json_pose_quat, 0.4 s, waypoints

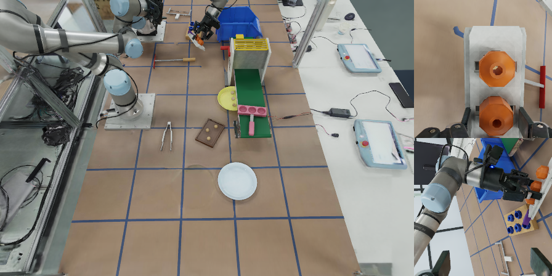R 227 21 365, 52 73 -44, -25 -36 -90, 88. L 372 125 101, -56 -36 -74, -75 -15 64, 54. Camera 427 -1124 998, 0 50 -87, 100 -1 -1
{"right": {"position": [0.227, 0.021, 0.365], "rotation": [0.505, -0.809, 0.256, -0.161], "gripper": 0.088}, "left": {"position": [0.372, 0.125, 0.101], "rotation": [0.335, 0.747, -0.561, -0.126], "gripper": 0.054}}

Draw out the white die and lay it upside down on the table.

{"left": {"position": [0.429, 0.127, 0.088], "rotation": [0.181, 0.728, -0.658, -0.071], "gripper": 0.015}}
